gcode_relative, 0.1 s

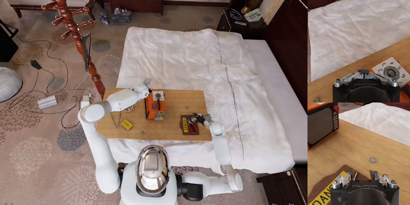R 596 -303 175, 64 46 -61, 63 -77 8, 44. L 711 89 359, 66 -10 -75, -32 -93 -16, 0. Camera -92 1 1411, 54 3 -84, 8 -100 2

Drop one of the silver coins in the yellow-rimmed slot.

T1 G91 G1 X19.7 Y-0.6 Z-3.6 A-0.2 B2.7 C3.1 S41.9
